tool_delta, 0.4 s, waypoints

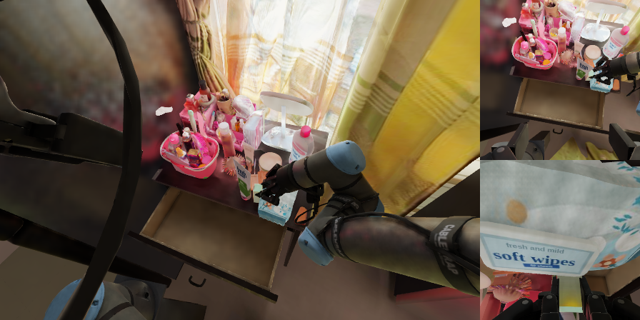R 4 629 330, -63 76 15, -22 1 -97, 25. L -176 184 151, 9 91 42, 98 0 -20, 88. Camera 696, -8 81 59, 100 10 0

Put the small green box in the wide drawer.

R460555467499502501476 L500500500500500500500
